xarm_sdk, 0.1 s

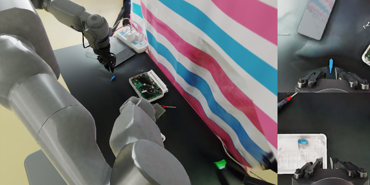R 313 -290 64, 28 7 -96, 23 -97 0, 20. L 341 164 65, 16 10 -98, 54 -84 0, 23. Camera 53 -607 867, 32 55 -77, 86 -51 0
right.set_servo_cartesian([313.0, -290.5, 63.8, -179.8, -17.0, 13.4])
right.set_gripper_position(190)
left.set_servo_cartesian([341.0, 163.8, 65.1, 179.7, -10.9, 32.9])
left.set_gripper_position(217)

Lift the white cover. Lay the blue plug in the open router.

right.set_servo_cartesian([313.0, -290.5, 63.9, -179.8, -17.1, 13.3])
right.set_gripper_position(192)
left.set_servo_cartesian([343.8, 160.6, 61.8, 179.9, -10.1, 33.6])
left.set_gripper_position(205)
